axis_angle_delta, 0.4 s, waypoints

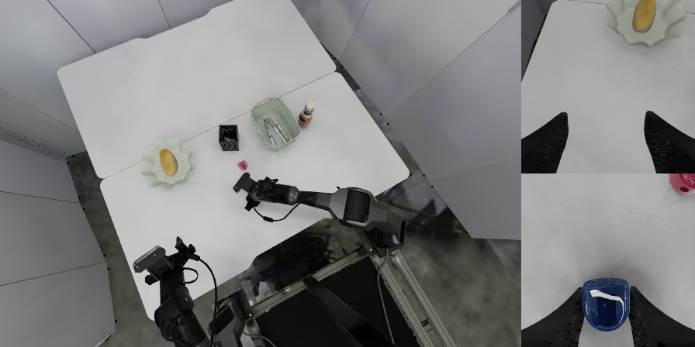R 330 57 31, 17 10 -98, 50 -87 0, 35. L 266 366 221, 64 12 -76, 19 -98 0, 63. Camera 204 111 924, 21 -12 -97, -43 -90 2

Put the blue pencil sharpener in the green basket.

right position: 0.0 0.0 2.7; rotation: 0.80 -0.47 -0.36 0.6; gripper: 0.0
left position: 0.0 0.0 0.0; gripper: 6.3
